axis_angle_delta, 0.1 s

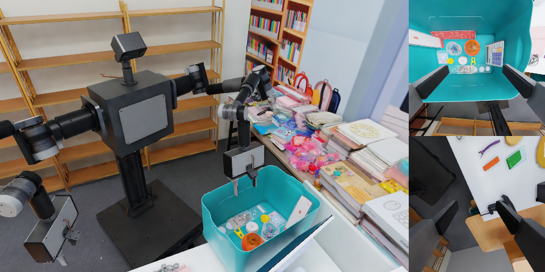R 436 -469 301, 0 0 -100, 72 -69 0, 54. L 650 96 324, 20 -7 -98, -22 -97 2, 79. Base. Camera 1010 -460 997, -60 57 -56, 69 72 0

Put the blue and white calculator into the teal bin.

right gripper: 5.4
left position: -0.1 0.3 0.8; rotation: 0.76 -0.59 -0.26 1.6; gripper: 7.9
base: 0.0 0.0 0.0
